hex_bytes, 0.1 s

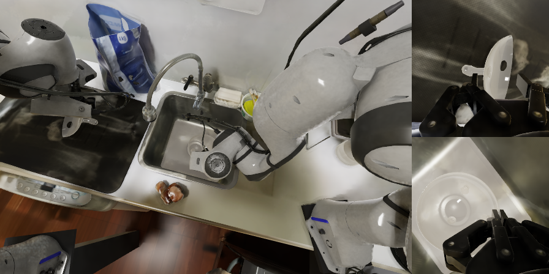R 84 806 222, 6 95 29, 61 19 -76, 7. L -430 614 334, -33 94 -7, -93 -34 -12, 70. Camera 885, 6 92 39, 100 -6 0

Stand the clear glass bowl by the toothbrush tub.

8317E075080081E815FFF80C80E7FB7F680B7FF368
